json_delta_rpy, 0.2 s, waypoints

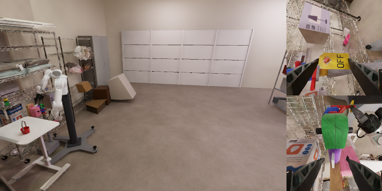R 402 -47 76, 22 49 -85, -86 51 8, 65. L 268 -72 -156, 38 -86 -33, -27 24 -93, 83. Camera -412 2536 1026, -32 -88 -35, -94 35 0

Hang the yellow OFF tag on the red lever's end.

{"right": {"position": {"x": 0.1, "y": -0.1, "z": -0.1}}, "left": {"position": {"x": -0.9, "y": -0.3, "z": -1.9}, "rotation": {"roll": 0.3, "pitch": 0.3, "yaw": -0.1}, "grip": 0.47}}
